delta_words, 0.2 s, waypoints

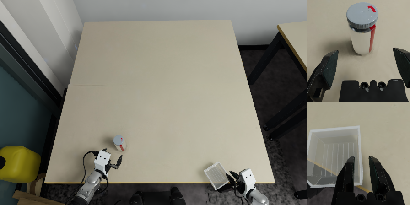R 346 1011 171, -43 52 74, 89 10 44, 20. L -210 974 262, 33 43 84, 93 -1 -37, 82. Camera 1070, -1 87 49, 100 1 0

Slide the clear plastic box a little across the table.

R left 10 down 12 away 13 tipaway 1 ccw 1 close 3 L tipaway 0
